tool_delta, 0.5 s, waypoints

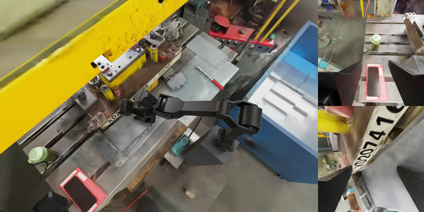R -141 698 229, -77 63 4, 63 78 -2, 86. L -369 537 -106, -56 66 50, 67 0 74, 49. Camera 821, 0 93 37, 100 0 0

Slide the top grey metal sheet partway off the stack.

R483517488499498498500 L500500500500500500502
